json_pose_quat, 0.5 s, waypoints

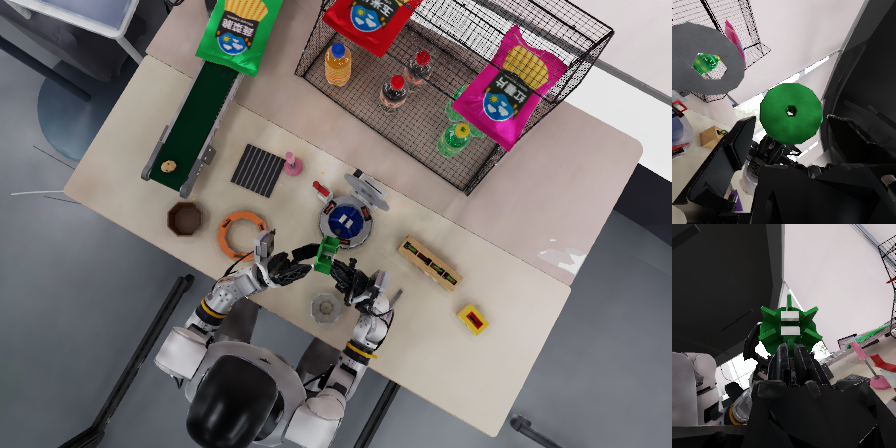R 276 -23 186, 18 80 58, 88 12 -45, 5. L 270 11 203, 67 -61 42, -54 -2 84, 81. Camera 263 -42 1268, 8 4 -100, 47 -88 0
{"right": {"position": [0.276, -0.023, 0.186], "rotation": [0.730, -0.428, -0.170, -0.504], "gripper": 0.005}, "left": {"position": [0.270, 0.011, 0.203], "rotation": [0.689, 0.527, 0.117, 0.484], "gripper": 0.081}}

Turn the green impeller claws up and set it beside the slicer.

{"right": {"rotation": [0.730, -0.428, -0.170, -0.505], "gripper": 0.000}, "left": {"position": [0.264, 0.019, 0.200], "rotation": [0.687, 0.527, 0.118, 0.486], "gripper": 0.082}}
